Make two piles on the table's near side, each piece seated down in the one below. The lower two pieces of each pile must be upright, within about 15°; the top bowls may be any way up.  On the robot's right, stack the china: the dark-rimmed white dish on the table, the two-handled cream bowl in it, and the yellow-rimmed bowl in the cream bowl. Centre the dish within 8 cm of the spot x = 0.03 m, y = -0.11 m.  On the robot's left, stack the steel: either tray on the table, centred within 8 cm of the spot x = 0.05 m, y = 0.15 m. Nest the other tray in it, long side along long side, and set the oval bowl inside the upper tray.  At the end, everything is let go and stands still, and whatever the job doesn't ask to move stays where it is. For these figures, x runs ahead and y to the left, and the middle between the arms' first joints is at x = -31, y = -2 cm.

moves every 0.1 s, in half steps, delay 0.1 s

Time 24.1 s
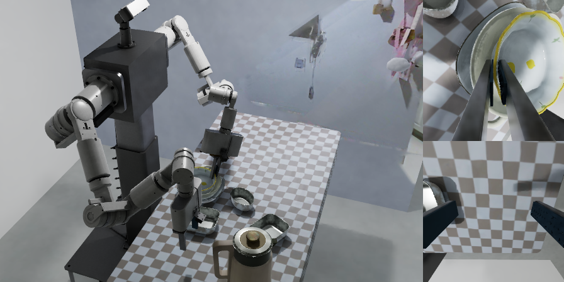C535 R485796534502600499464500407094e433757523 L505810628476590465412464468006e517758721

L500512500e483514496
L497510499
L498504501500500500514
L498500501500500500512
L500498500500500500508
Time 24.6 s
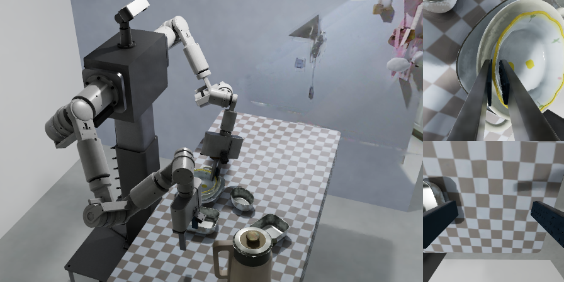C535 R485796534502600499464500407094e433757523 L505812629476590464412464468013e515760721

L500496500
L515458505
L528422511
L533404526505496496540
L532400539511490496540
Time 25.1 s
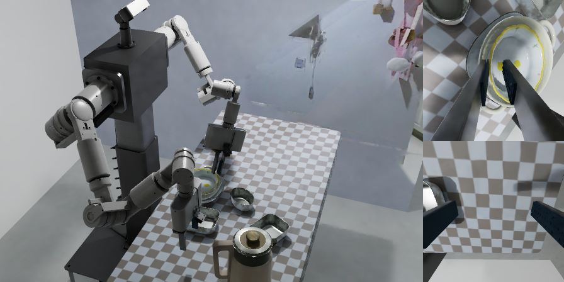C535 R485796534502600499464500407094e433757523 L509801630477591465413465467022e518756720

L518442525507494497540
L505484507501500497529
L500500500500500500516
hold
hold
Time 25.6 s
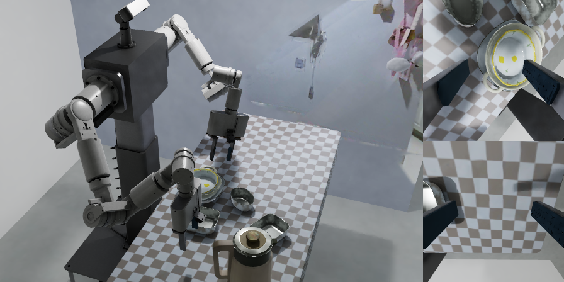C535 R485796534502600499464500407094e433757523 L512791635479592468413468462069e523750721

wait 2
L527508522503496497500e507504512
L598524581514486491500e526506546
L680536663529472485500e544506584
L726530740540460481500e554502616
L638514658526474488500e533500577
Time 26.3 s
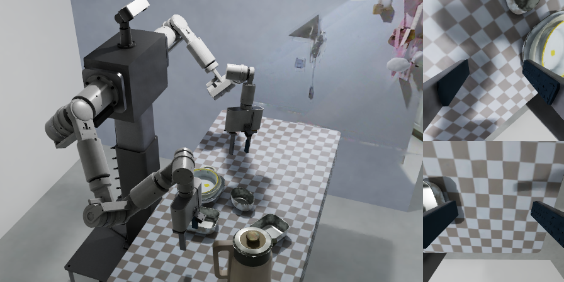C535 R485796534502600499464500407094e433757523 L538796659490597479418480447069e528751731

L627498686526470488500e530494587
L656478781537456486500e536488625
L600480695526468490500e522488583
L563470671521474494500e514486572
L561458705526468495500e513480587
